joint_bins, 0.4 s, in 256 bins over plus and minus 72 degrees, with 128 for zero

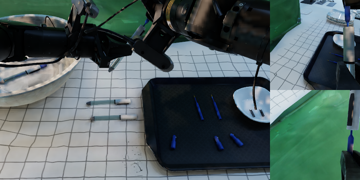R joints 46 100 -90 -56 36 -76, 435 -4 290, 88 20 -43, 9 82 57, 6. L joints -8 103 -70 -88 58 109, 411 57 220, 34 -89 -29, -92 -38 9, 13. Camera 9 48 518, 67 -3 -74, -1 -100 3

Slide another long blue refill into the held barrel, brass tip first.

130 129 130 124 128 134 0 128 128 128 128 128 128 0
